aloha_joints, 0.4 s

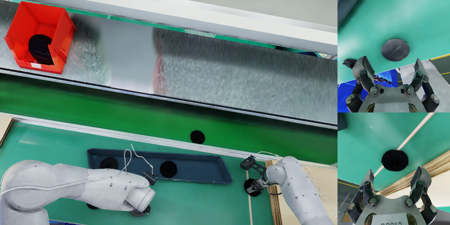R joints 47 -31 -71 -80 12 -31 67, 412 -491 48, 0 0 -100, 61 -79 0, 104. L joints 150 74 -143 -118 -60 39 -35, 282 57 46, 1 0 -100, -48 -88 -1, 113. Camera 148 24 1016, 54 -6 -84, 7 -99 11
[2.621, 1.291, -2.495, -2.057, -1.049, 0.686, -0.616, 0.90, 0.825, -0.544, -1.242, -1.394, 0.216, -0.549, 1.168, 0.83]

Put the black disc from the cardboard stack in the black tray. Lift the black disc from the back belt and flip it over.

[2.618, 1.320, -2.489, -2.050, -1.068, 0.670, -0.608, 0.90, 0.800, -0.545, -1.244, -1.372, 0.204, -0.572, 1.153, 0.83]
